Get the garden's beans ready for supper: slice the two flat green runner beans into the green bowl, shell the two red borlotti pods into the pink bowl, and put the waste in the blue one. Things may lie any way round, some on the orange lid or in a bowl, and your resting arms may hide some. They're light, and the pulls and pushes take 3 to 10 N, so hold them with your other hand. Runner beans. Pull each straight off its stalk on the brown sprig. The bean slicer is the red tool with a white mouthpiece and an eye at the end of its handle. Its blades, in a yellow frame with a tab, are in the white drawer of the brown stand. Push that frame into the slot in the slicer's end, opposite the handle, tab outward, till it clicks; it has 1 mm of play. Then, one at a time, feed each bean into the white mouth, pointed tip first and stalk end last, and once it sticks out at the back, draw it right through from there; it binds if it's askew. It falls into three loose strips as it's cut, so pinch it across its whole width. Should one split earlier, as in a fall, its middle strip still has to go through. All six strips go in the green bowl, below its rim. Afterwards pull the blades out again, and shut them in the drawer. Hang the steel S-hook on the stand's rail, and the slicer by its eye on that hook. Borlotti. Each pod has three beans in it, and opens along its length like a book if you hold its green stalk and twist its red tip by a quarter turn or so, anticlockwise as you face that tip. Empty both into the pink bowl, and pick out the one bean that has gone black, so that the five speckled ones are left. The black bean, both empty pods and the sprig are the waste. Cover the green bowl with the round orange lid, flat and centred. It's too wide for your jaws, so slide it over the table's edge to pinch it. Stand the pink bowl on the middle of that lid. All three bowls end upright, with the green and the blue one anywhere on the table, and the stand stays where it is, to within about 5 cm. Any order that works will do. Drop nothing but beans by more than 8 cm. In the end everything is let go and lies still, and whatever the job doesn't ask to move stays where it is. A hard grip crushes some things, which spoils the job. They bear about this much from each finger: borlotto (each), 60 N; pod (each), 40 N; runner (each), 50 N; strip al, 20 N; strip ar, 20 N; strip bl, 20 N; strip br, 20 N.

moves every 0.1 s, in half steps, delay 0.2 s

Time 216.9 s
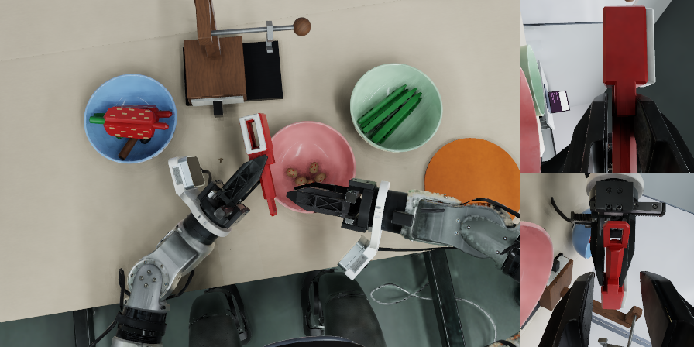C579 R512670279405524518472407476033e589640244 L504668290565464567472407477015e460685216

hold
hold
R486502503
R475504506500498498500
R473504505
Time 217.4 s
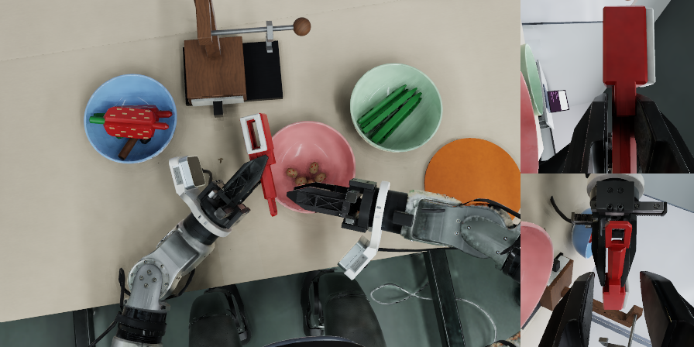C579 R512671279405524519472407477033e588640244 L504667290565463567471407477015e460685217

R479506508
R483508508
R481506506
R483504506502498498500
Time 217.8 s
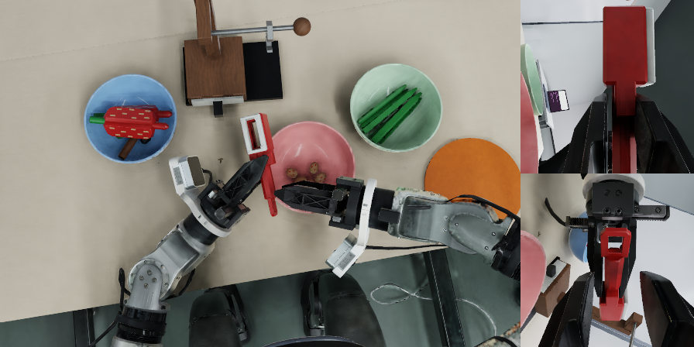C579 R507671280405524517472407477033e587643247 L504667290565463567471407477015e460685217

R485504505
R487506505
R488506503
R489504505
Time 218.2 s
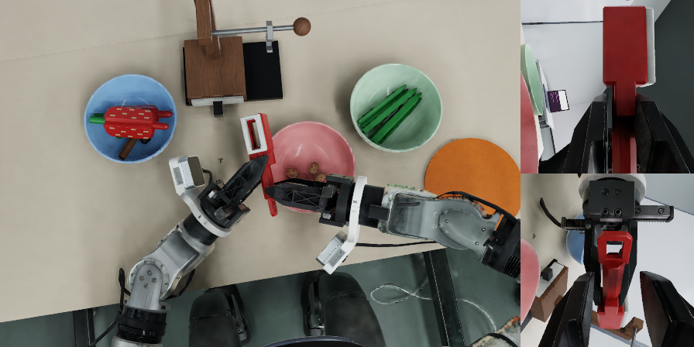C579 R505671280404524517472407477033e585644248 L504667290565463567471407477015e460685217

R494502503
R498502502502500496467
R498502502502500498467
R498500500502498498480
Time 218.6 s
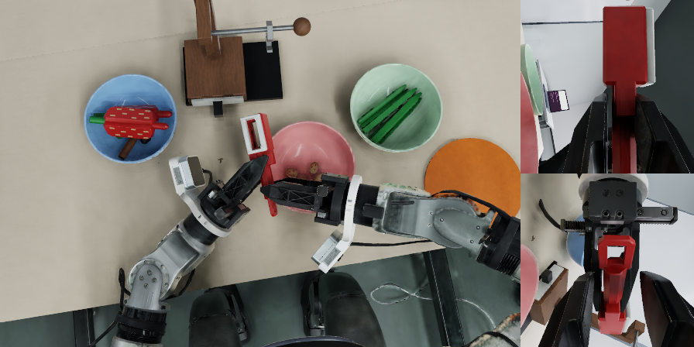C579 R504672281405525517472407477019e585645249 L504667290565463567471407477015e460685217

R498500500502498498486
R498500500502498498486
R498500500502500500486
hold
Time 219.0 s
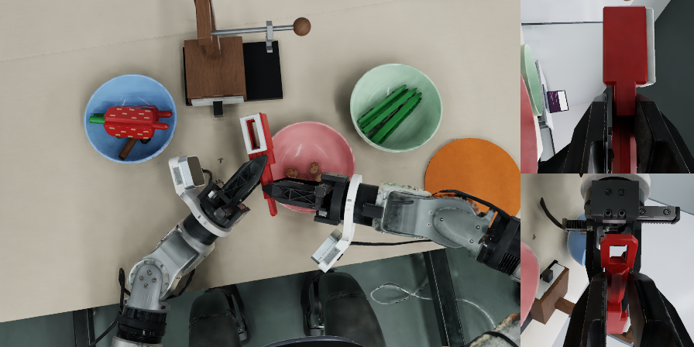C579 R504672281405525517471407476015e585645249 L504667290565463567471407477015e460685217

hold
hold
hold
hold
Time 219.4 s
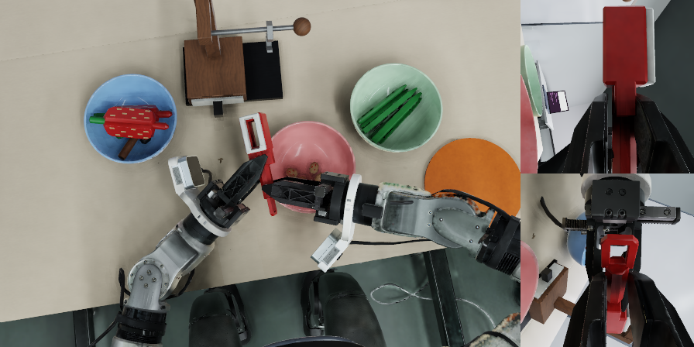C579 R504672281405525517471407476015e585645249 L504667290564463567471407477015e460685217

hold
hold
L502502498500500500516
L502502498500500500516
L500502500500500500513
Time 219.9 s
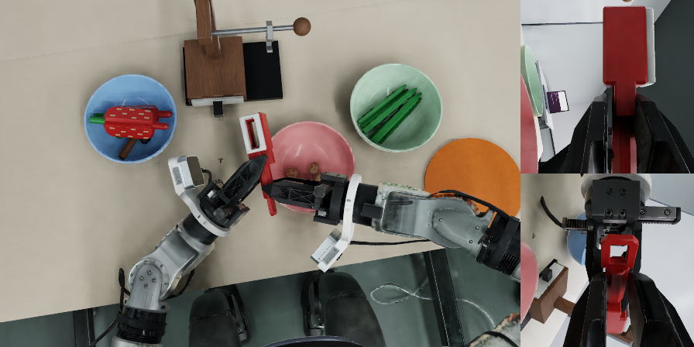C579 R504672281405525518471407476015e585645249 L504667290565463567471407477017e460685216

L496500504
L496500504
L498500504
hold
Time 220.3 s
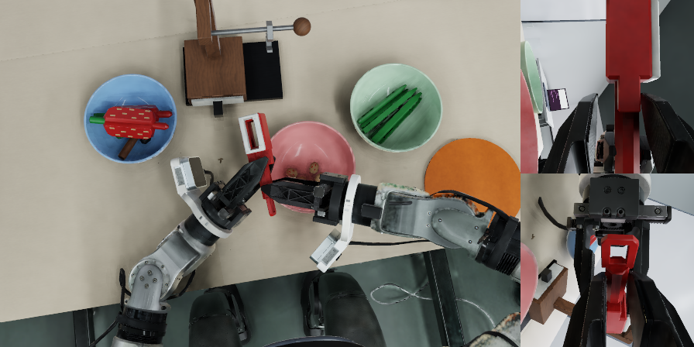C579 R503672281405525518472407476015e584645249 L504667289565464566471407477030e460685216

L483508486
L472514475
L467516469
L482506480e512506479
L486504482e520510484
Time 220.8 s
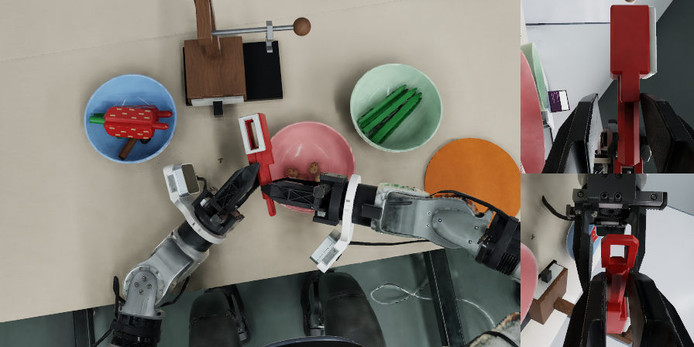C579 R503672281405525517472407476015e584645249 L500670286564464567471407478030e460684213

L483508484
L481516484
L485510486
L487508487e513506489
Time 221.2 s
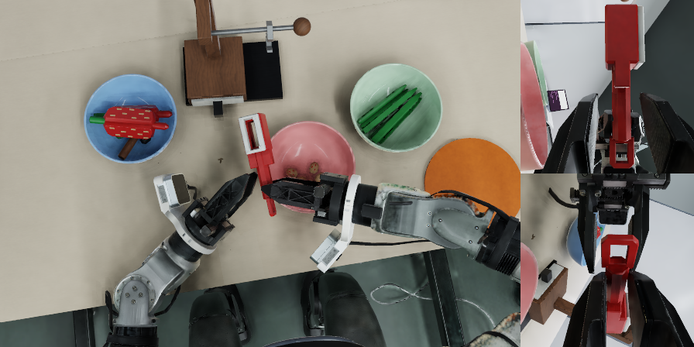C579 R503672281405525517472407476015e584645249 L498671284565463567471407477030e461685210

L487510487e519508490
L487510487
L487512489
L493506491
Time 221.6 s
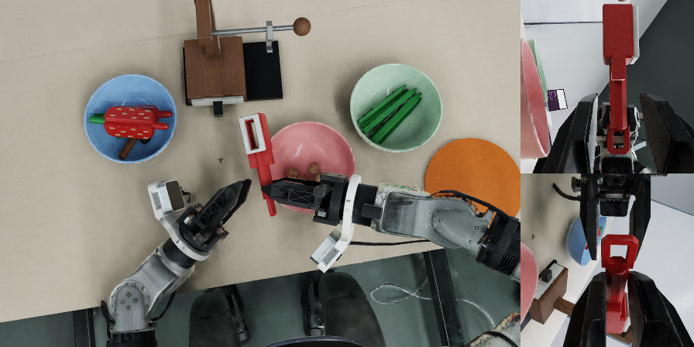C579 R504672281405525517472407476015e585645249 L496672282564463567471407476030e462686209

L496504496
L500504498
L500504498
L500504498
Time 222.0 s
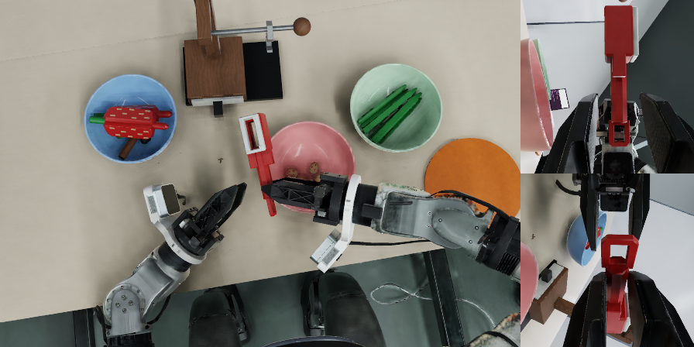C579 R504672281405525517472407476015e585645249 L495672281565463567471407477030e462685208

L500504498
L500504498
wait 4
R501492514479512512490 L500494504506502505506
R501482526457526526490 L499490510511502511506
R502474538440536536490 L496486516515502514508
R502470542438538540490 L496486518515502516506
R502470542436538540490 L494486520517502516508e501500532
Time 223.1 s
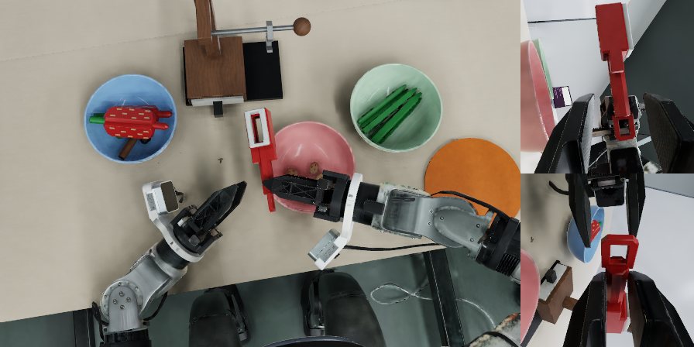C579 R504670284405518525480402497015e585646249 L495671282568463564475407473037e461685210

R502472542436538540490 L494484520517502516506e503500532
R500472538438540540490 L494486520517500514508
R500474536440540540490 L494486520515500516506
R500478536442544540490 L492486521515500516509
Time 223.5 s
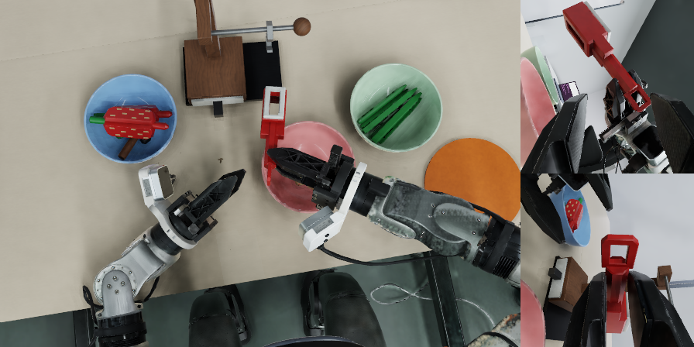C579 R505666291410509542507406535015e584649249 L495669285572464559483408465047e460684216

R500480536442546540490 L490484521515500516506
R501486534444548539490 L490484523515500516507
R505490535444548537490 L489484525515500514505
R503492532448550533490 L489482527515500516500
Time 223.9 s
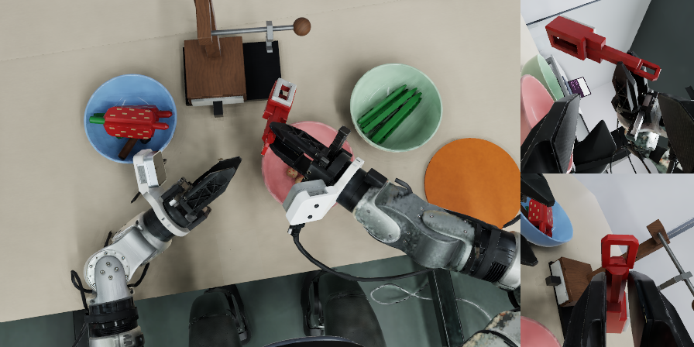C579 R505663297423507564541429557015e581653251 L494667288576466555491410457057e458683221

R503492530450554533490 L487482531515500516500
R501498528453556529490 L485482533517500516500
R505502529453558527490 L482482536515500516500
R509504531453558526490 L480484536515498516500
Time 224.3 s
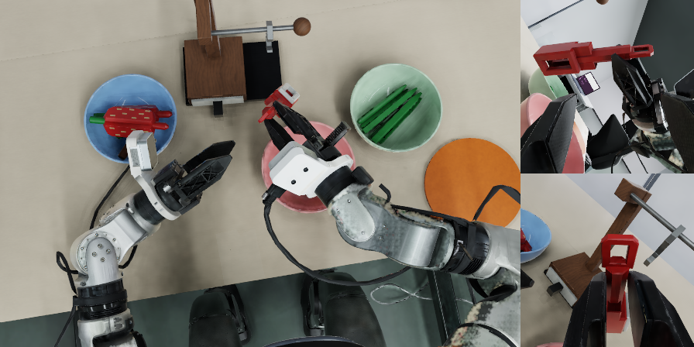C579 R505662303445515582573460556015e571659256 L493664292580469551498414450060e455679227

R509504529453558526490 L480482536513498515500
R507504529453558527490 L480482536513498515500
R503506528451558527490 L480480538515498516500
R501520532460546522490 L485486527511498509500
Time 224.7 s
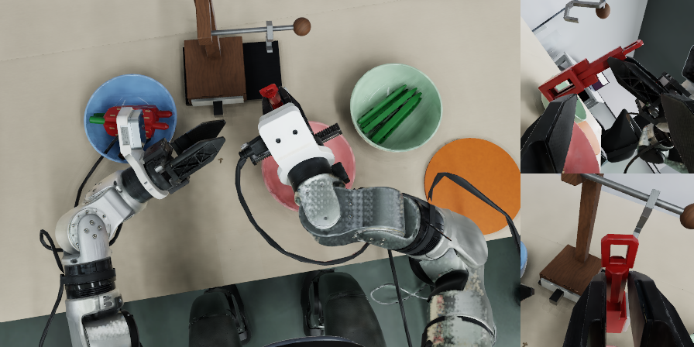C579 R505662308473532591594486532015e556664260 L490662297584474548506417444060e453675233

R499532534468532515490 L490492515506498505500
R499538534483516506490 L495494506
R491534533492506503490 L495488506
R488518521 L497486506
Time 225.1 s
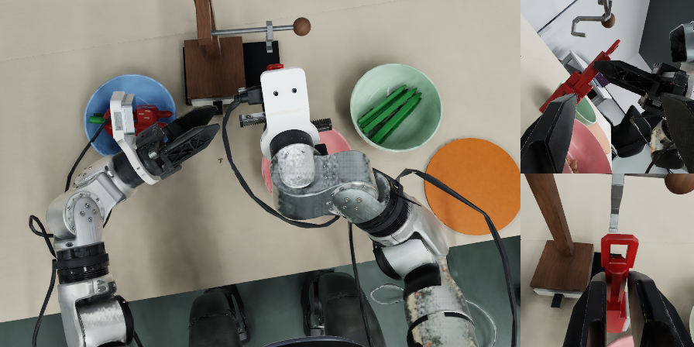C579 R507668314491550586599500510015e548663262 L489662300585476547510419442060e452672236

R489506509 L497486506
R486492501504496500490 L498490504
R486490499504494500490 L496492504
R486490499504496500490 L498494502
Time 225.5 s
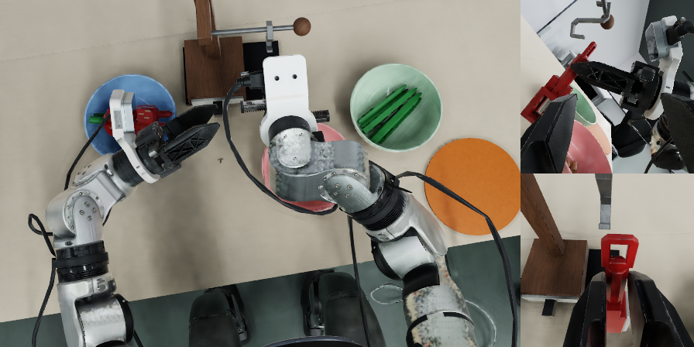C579 R507672316492552585600501509015e547663262 L489661300585475547510420441060e452671237

R486490499504496500490 L498498502
R490492499
R492494499
R496496500
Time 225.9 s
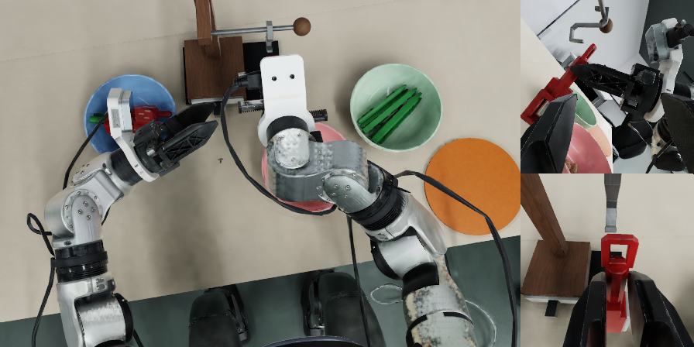C579 R506671316491551586600501510015e547663262 L489660301584475548510420441060e452671237

hold
hold
hold
R498500504490502497490
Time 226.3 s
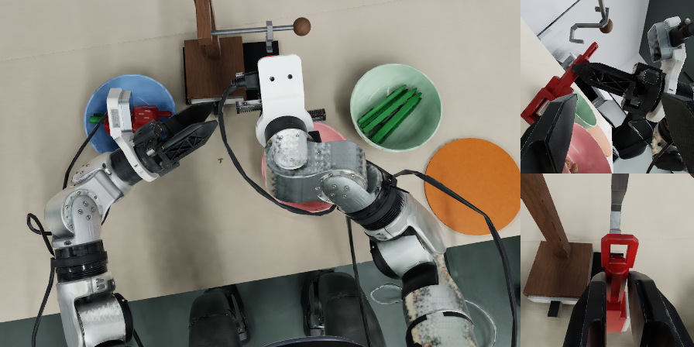C579 R505670316490551586599501510015e546662262 L489660301584475548510420440060e452671237

R495500508480504496490
R498504504480504496490
R504510500488502499490
R504508498
R502504498
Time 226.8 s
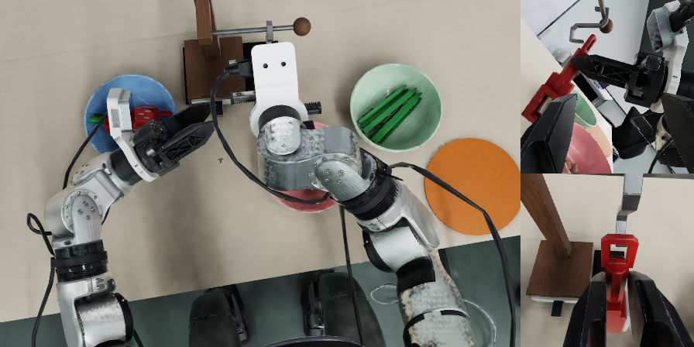C579 R505670317493557582600500509015e544659264 L489660301584475548510420440060e452671237

R502504498
R502504498
R502504500
hold
hold
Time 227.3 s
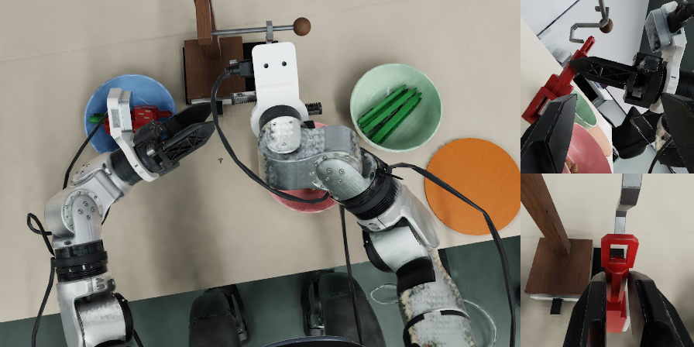C579 R505670317493557582600500509015e544659264 L489660301584475548510420441060e452671237

hold
R501502506
R499502512
R500506516
R500504516
R500504516
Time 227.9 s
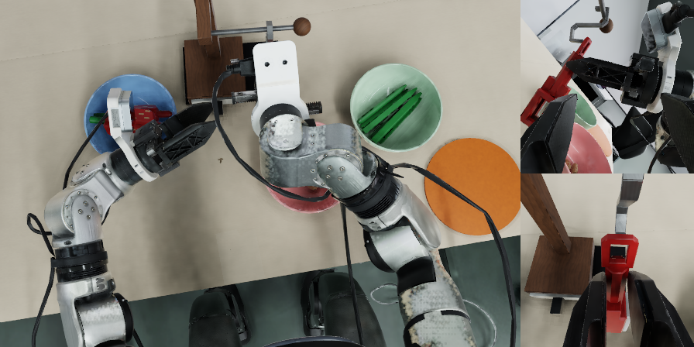C579 R505671318492559581600501510015e544659264 L489660301584475548510420441060e452671237

R499506514
R501506514508502497490
R501508512514502497490
R501510512520502498490
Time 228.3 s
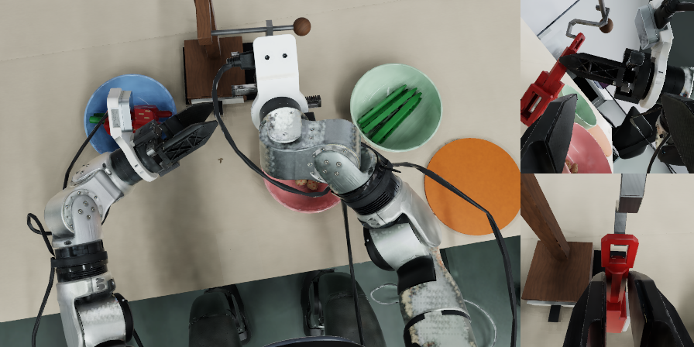C579 R504672320492557582600501509015e544659264 L489660301584475548510420441060e452671237

R499504512526502501490
R497496514530500503490
R497496512530500503490
R497492510522500500490
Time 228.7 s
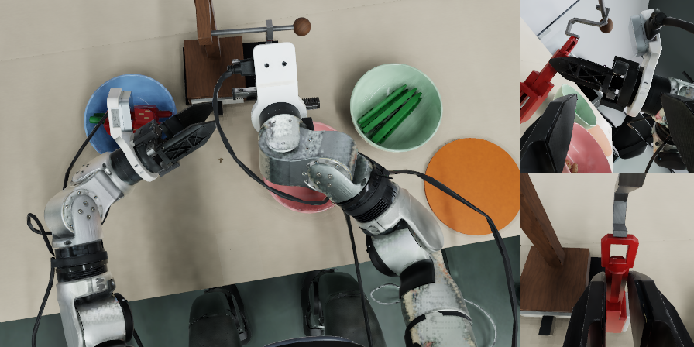C579 R505675322492548588600500508015e546662262 L489660301584475548510420441060e452671237

R497490506512500499490
R498492504506500499490
R498492502
R498494502
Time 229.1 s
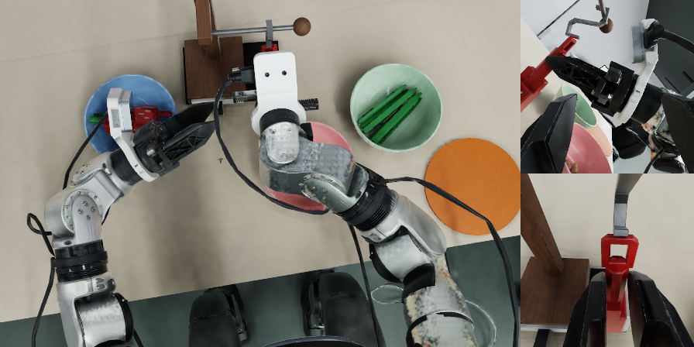C579 R504675323492541591600500508015e547664261 L489660301584475548510420441060e452671237

R498494502
R498494502
R498496500
R498496500
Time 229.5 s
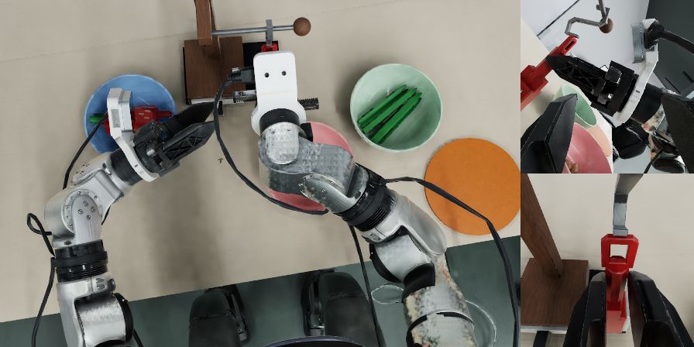C579 R505675323493540591600499508015e547664261 L489660301584475548510420441060e452671237

R498496500
hold
hold
hold
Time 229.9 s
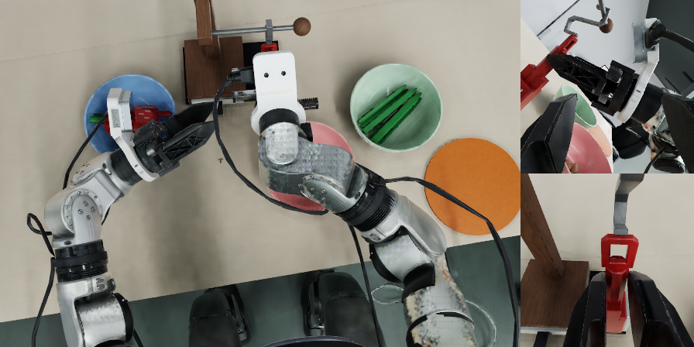C579 R504674323493539592600499508015e547664261 L489660301584475548510420441060e452671237

hold
R500496496490500499490
R501490490480500500490
R501492486470500499490
R504498484466500499490
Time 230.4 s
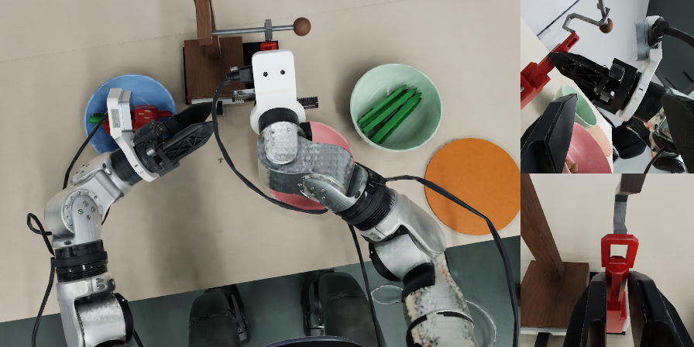C579 R504672323492542591600499509015e546662262 L489660301584475548510420441060e452671237

R504500484472500497490
R504500484478500500490
R504498482486500499490
R504496482492500501490
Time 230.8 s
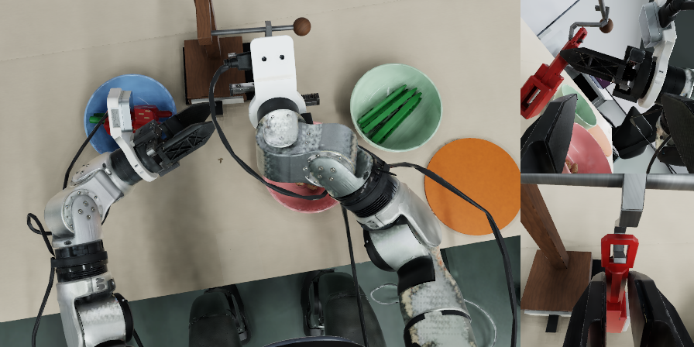C579 R504670320493555584600499508015e544659264 L489660301584475548510420441060e452671237

R502498482
R500498482
R502506484
R501506490
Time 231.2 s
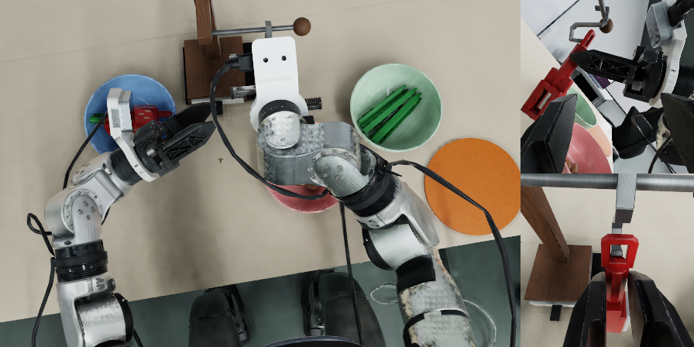C579 R505669318494556583600500508015e544658264 L489660301584475548510420441060e452671237

R501508494
R500508496
R500508496
R500510496
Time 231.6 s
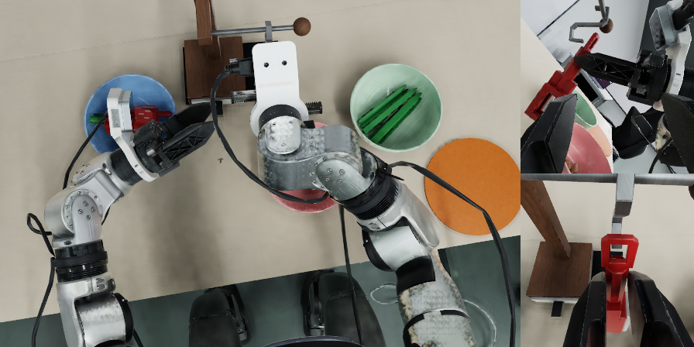C579 R505668317493556583600500508015e544659264 L489660301584475548510420441060e452671237

R500508498
R500504498
hold
hold
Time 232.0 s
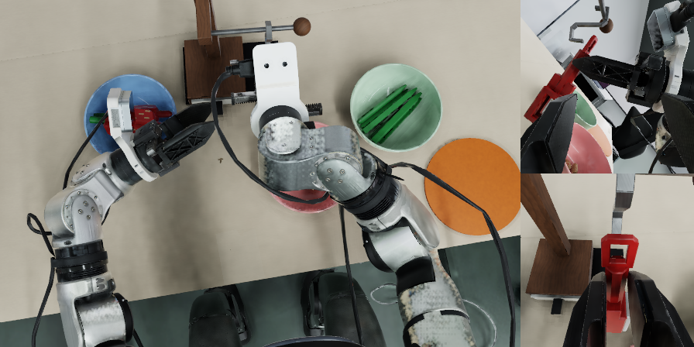C579 R505669317493557582600500508015e544659264 L489660301584475548510420441060e452671237

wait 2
R500502504
R497504506
R499506512
R500504516
R500504518
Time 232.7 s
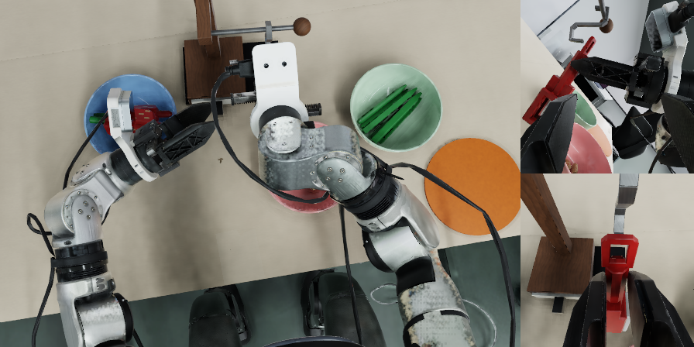C579 R504670317492558581600501509015e544659264 L489660301584475548510420441060e452671237

R500502518
R502504516
R504504517
R504502517510502497490
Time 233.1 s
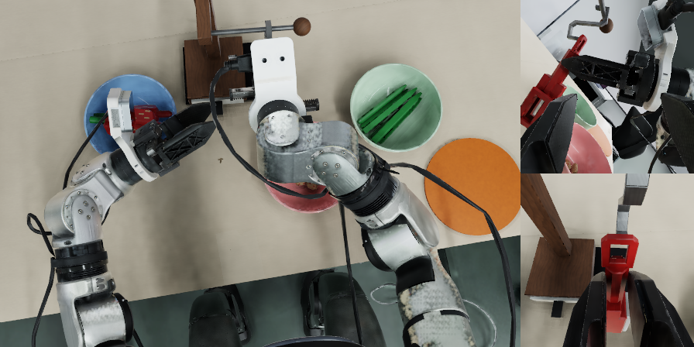C579 R504672319492559581600501509015e544659264 L489660301584475548510420441060e452671237

R504502517516502498490
R502502516524502500490
R503500514528500501490
R502496516530500501490
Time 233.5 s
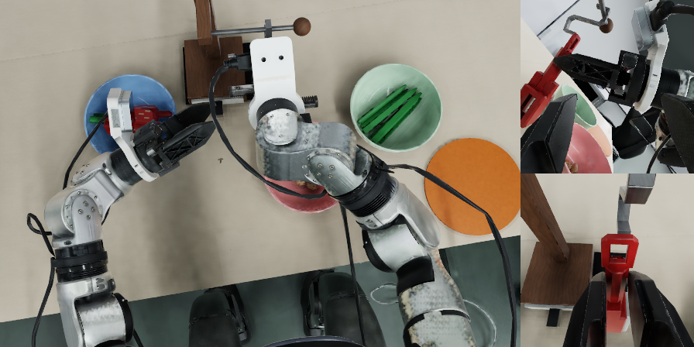C579 R504674321492554584600500509015e544660263 L489660301584475548510420441060e452671237

R501494514530500501490
R501494510520502500490
R501492508512502499490
R501492506506502501490
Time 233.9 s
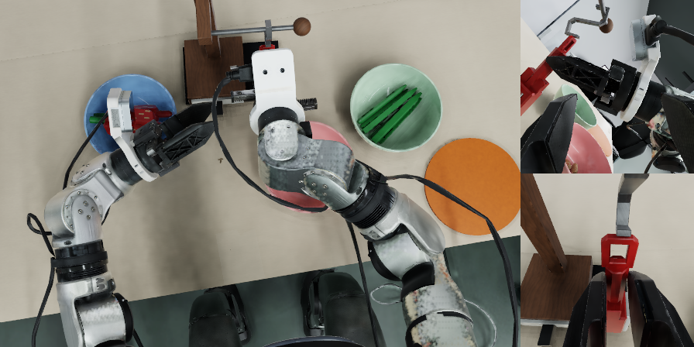C579 R504675323492542590600500509015e546663262 L489660301584475548510420441060e452671237

R502494504
R502494504
R502496502
R502496502
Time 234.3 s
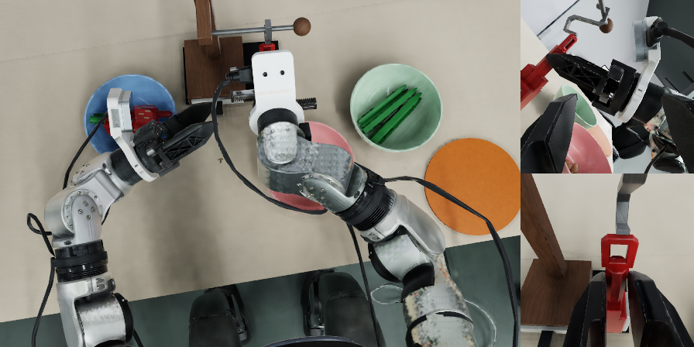C579 R504674323492540591600501508015e546664261 L489660301584475548510420441060e452671237

hold
hold
hold
R500494496490500499490
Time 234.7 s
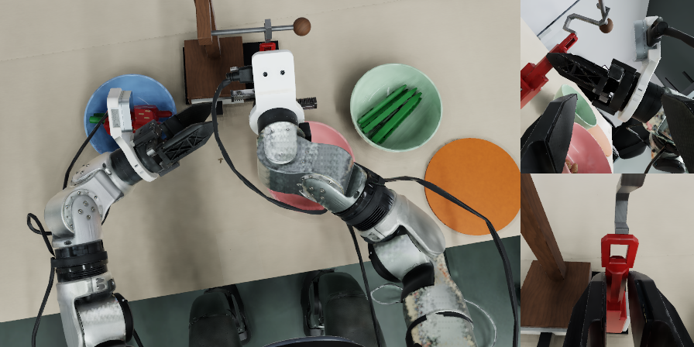C579 R504674323492540592600500508015e546663262 L489660301584475548510420441060e452671237

R501490492480498498490
R501490488472498497490
R502492484468500497490
R502494484472500499490
R498494482478498500490
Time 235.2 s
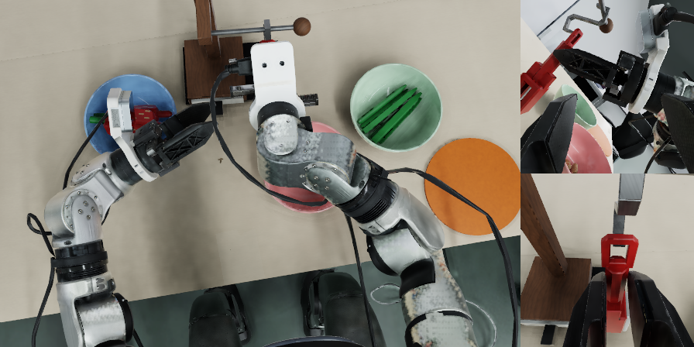C579 R504671322494550587600499508015e545660263 L489660301584475548510420441060e452671237

R500494482488498501490
R498492482494498501490
R496492480
R496496480
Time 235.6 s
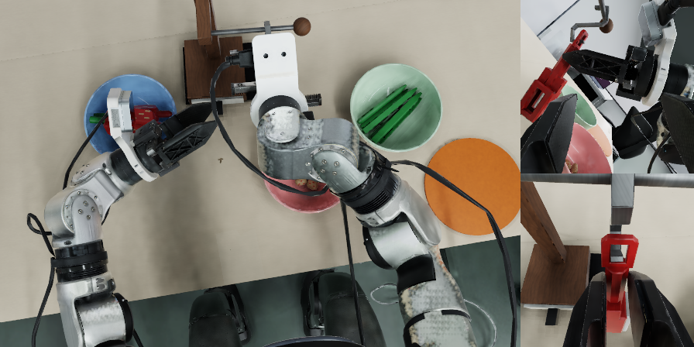C579 R505670320494557582600499508015e544658265 L489660301584475548510420441060e452671237

R496500483
R497500490
R497502494
R497504494
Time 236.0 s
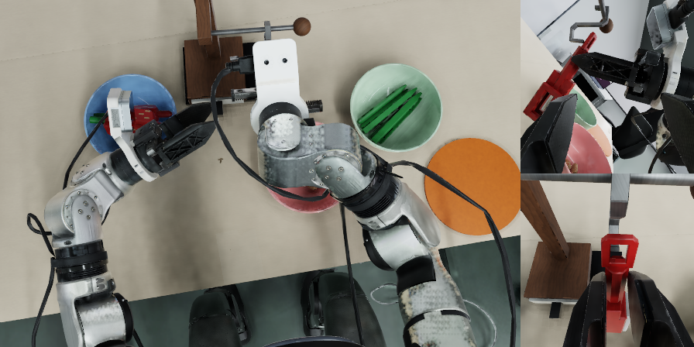C579 R505669318494556582600500508015e544658264 L489660301584475548510420441060e452671237

R496504496
R496506496
R498504496
hold
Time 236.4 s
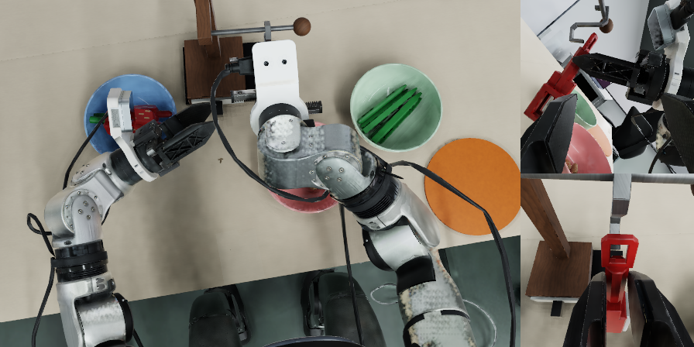C579 R505669317493557582600500508015e544659264 L489660301584475548510420441060e452671237

hold
hold
hold
R498504502
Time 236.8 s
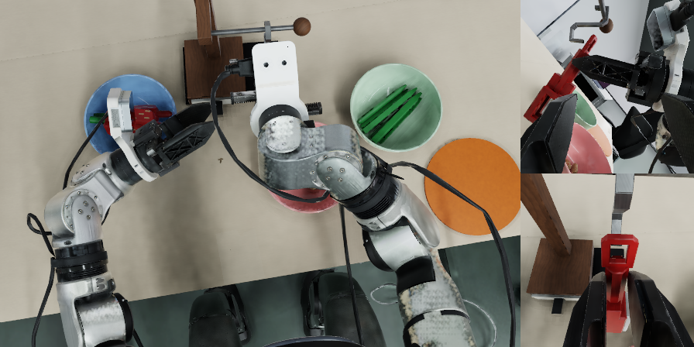C579 R504669317493558581600500509015e544659264 L489660301584475548510420441060e452671237

R498506502
R499508508
R501510512
R503512514
R502508516
R502508516
